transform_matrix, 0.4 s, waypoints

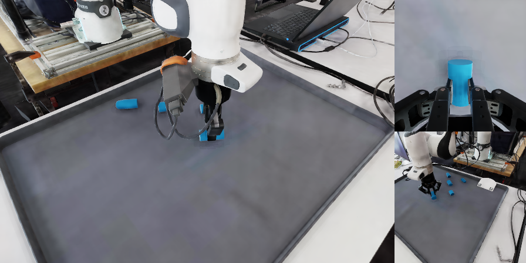R 628 -42 38, 2 -1 -100, 82 -57 2, 21. Camera 926 -347 478, -53 46 -71, 65 76 1
matrix: 0.567 0.823 0.019 0.628 0.823 -0.567 -0.011 -0.042 0.002 0.022 -1.000 0.038; gripper: 0.021

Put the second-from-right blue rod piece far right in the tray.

matrix: 0.566 0.824 0.000 0.557 0.824 -0.566 0.001 -0.105 0.001 -0.001 -1.000 0.062; gripper: 0.000
